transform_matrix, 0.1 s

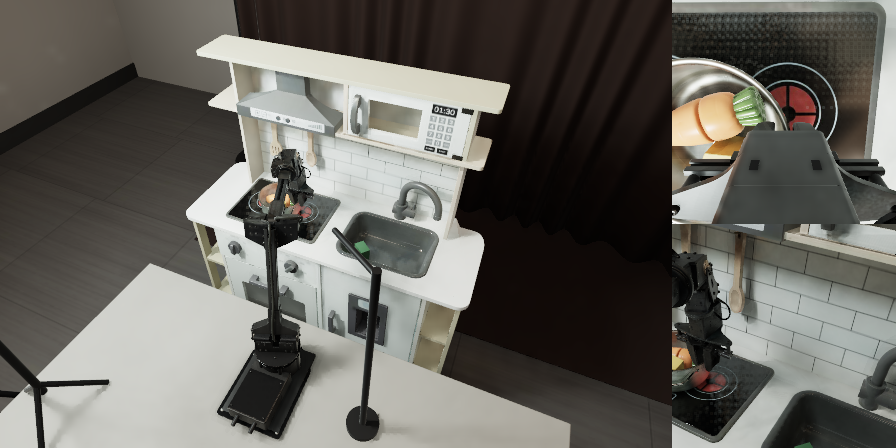R 374 117 53, 16 -1 -99, -5 -100 1, 12. Camera -436 -312 818, 68 27 -68, 37 -93 0
matrix: 0.986 -0.047 0.157 0.374 -0.045 -0.999 -0.015 0.117 0.158 0.007 -0.987 0.053; gripper: 0.012

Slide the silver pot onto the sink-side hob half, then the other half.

matrix: 0.991 -0.009 0.131 0.374 -0.007 -1.000 -0.012 0.144 0.131 0.011 -0.991 0.050
